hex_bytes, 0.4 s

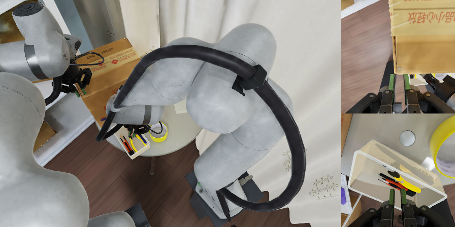R -168 912 391, -28 94 -20, 90 18 -40, 14. L -330 683 458, 0 100 -1, 88 0 48, 19. Camera 988, 0 88 47, 100 0 0

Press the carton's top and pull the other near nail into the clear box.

6C273A3F48187FB7D9CA6800800800800800800CA9
